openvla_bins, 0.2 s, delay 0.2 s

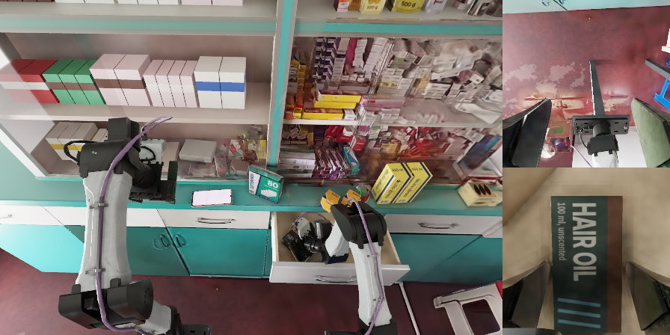R 204 336 1075, -49 6 87, 74 -50 45, 85. L -254 83 672, 4 27 96, 100 4 -5, 87. Camera 1067, 0 -67 -75

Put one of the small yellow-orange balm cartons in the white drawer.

130 108 104 120 142 144 251 128 128 128 128 128 128 255
